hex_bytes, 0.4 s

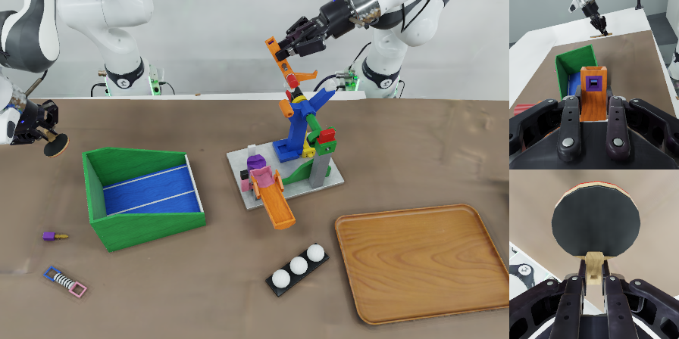R -480 752 630, 5 94 35, -72 27 -64, 18. L 69 568 721, -85 44 -28, -18 26 95, 31. Camera 896, 2 82 58, 100 -2 0

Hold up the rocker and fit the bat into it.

A7D36362790AB0B46BFF3800801807800800800FFC
